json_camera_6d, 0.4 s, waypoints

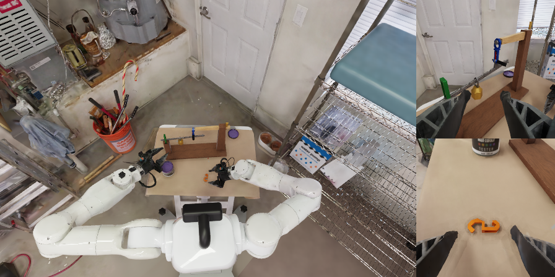R 9 223 1320, -71 25 66, 16 -85 49, 66. L -226 73 1158, 60 -48 64, 77 56 -31, 43. Camera 1283, 2 -50 -86
{"right": {"position": [0.009, 0.223, 1.320], "rotation": [-0.684, -0.457, -0.568, 0.162, -0.855, 0.493], "gripper": 0.066}, "left": {"position": [-0.226, 0.073, 1.158], "rotation": [0.211, -0.681, -0.702, 0.773, 0.555, -0.306], "gripper": 0.043}}

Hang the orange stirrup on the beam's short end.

{"right": {"position": [0.001, 0.227, 1.330], "rotation": [-0.683, -0.459, -0.567, 0.162, -0.853, 0.495], "gripper": 0.066}, "left": {"position": [-0.226, 0.073, 1.158], "rotation": [0.210, -0.681, -0.702, 0.774, 0.555, -0.306], "gripper": 0.044}}
